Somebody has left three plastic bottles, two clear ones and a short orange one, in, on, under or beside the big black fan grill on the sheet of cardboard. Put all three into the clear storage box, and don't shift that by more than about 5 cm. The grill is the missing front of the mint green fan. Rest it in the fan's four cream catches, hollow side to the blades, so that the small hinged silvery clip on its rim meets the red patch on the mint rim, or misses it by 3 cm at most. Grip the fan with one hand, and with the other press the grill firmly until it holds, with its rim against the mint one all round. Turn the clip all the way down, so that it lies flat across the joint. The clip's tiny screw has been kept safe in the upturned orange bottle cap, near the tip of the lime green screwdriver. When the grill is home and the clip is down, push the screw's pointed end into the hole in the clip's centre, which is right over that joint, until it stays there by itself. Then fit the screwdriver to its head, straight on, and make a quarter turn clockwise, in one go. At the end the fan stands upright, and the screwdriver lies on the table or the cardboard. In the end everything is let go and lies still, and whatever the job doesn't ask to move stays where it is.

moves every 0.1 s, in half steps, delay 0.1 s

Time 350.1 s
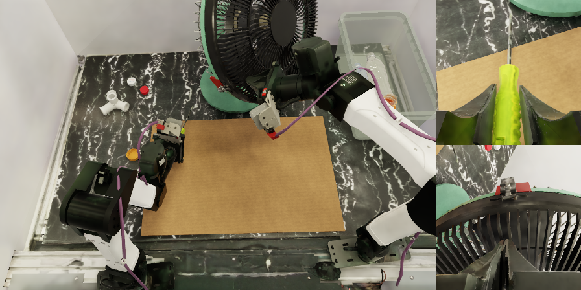C559 R505662388415546526458412520000 L458721390526520595596507472023

L490510544506490479490
L493502538510492485490
L495500535513494490490
L492494532512494492490
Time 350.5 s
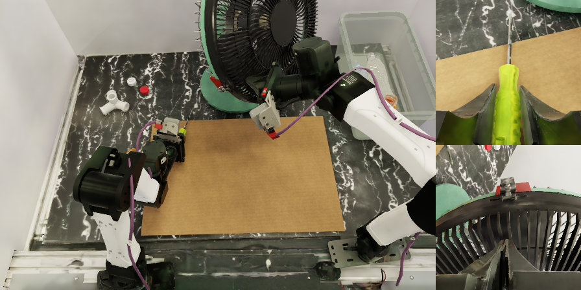C559 R505662388415546526458412520000 L458727393525521594597501474023

L492490529512494492490
L492486529513494493490
L492488529512494494490
L490494525509494495490
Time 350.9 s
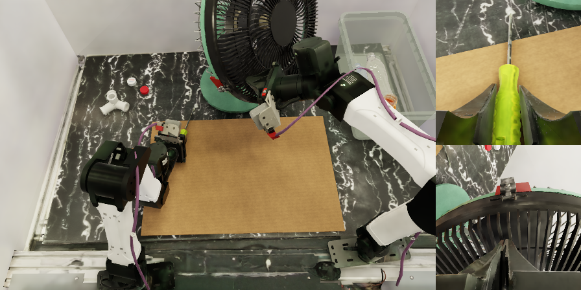C559 R505662388415546526458412520000 L458729394526519595596501474023

L490494522508494493490
L490496522509494495490
L490498522507494495490
L488498521507494495490
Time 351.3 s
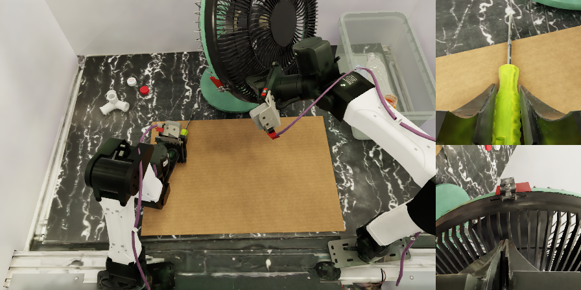C559 R505662388415546526458412520000 L458730395526517595596501473023

L488498518503494497490
L487498516501492496490
L487498516501492496490
L487498516501492496490
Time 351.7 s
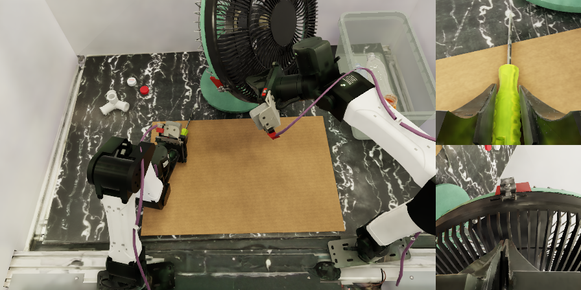C559 R505662388415546526458412520000 L458730395526516595596501473023

L486498514500494497490
L487498510501494498490
L491500505
hold
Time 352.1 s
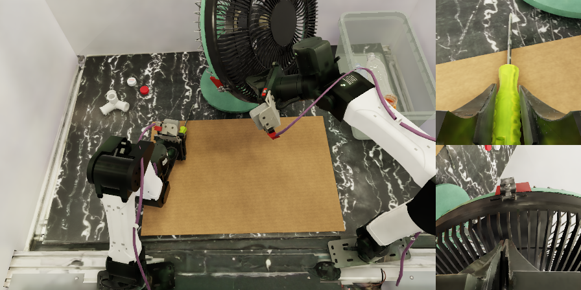C559 R505662388415546526458412520000 L457730397525515596597500475023

hold
hold
hold
hold
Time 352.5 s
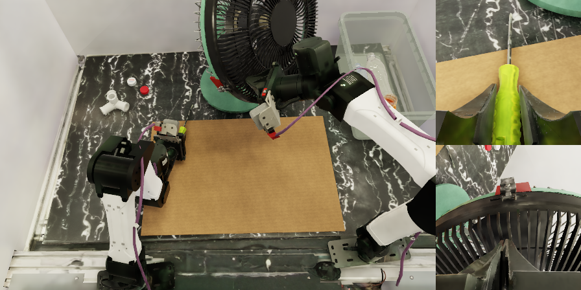C559 R505662388415546526458412520000 L457730397524515596597500476023

hold
hold
L503498500500500500516
L503498500500500500516
L503498500500500500516
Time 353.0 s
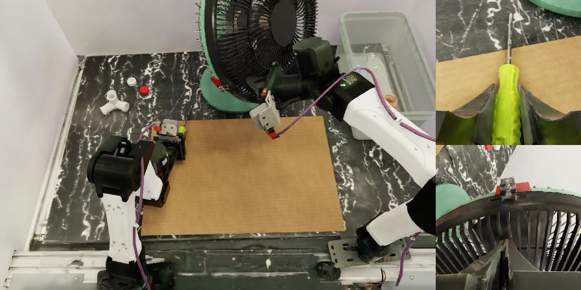C559 R505662388415546526458412520000 L456730397523515596597500477036

hold
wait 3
L500480497
L500458497
L504428488500504497500
